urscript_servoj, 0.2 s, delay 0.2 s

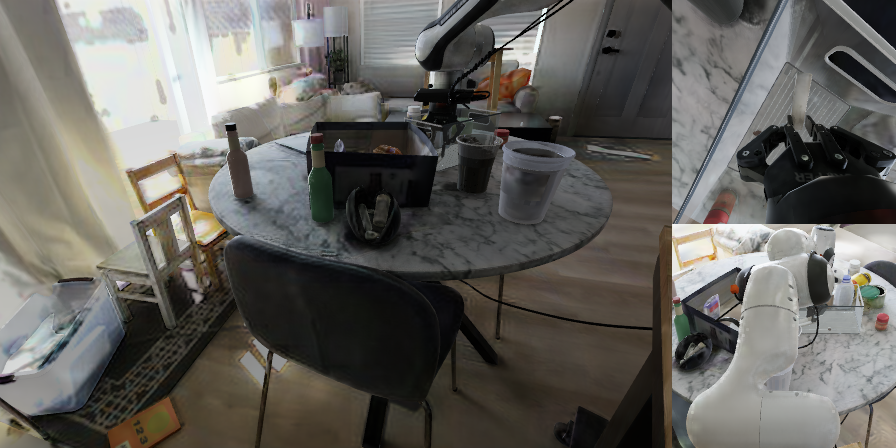R joints -20 61 -15 -60 19 117 39, 670 -348 26, -3 9 -100, 97 24 -1, 29. Camera 271 570 332, 58 -65 -49, -76 -64 -4
servoj([-0.3453, 1.0713, -0.2539, -1.0552, 0.3342, 2.0356, 0.6758])
rq_move(171)

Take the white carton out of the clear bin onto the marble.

servoj([-0.3284, 1.0596, -0.2738, -1.0946, 0.3358, 2.0775, 0.6891])
